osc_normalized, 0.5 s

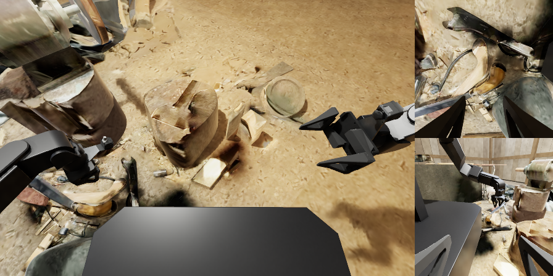R 401 -201 418, -16 99 -1, 99 16 0, 85. L 407 383 203, -3 4 -100, -75 -66 0, 47. Base. Camera 217 24 759, 50 0 -87, 0 -100 1

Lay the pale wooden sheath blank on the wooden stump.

[0.000, 0.000, 0.000, 0.000, 0.000, 0.000, -0.69, 0.009, 0.035, -0.219, 0.001, -0.045, -0.002, 0.06, 0.000, 0.000, 0.000]
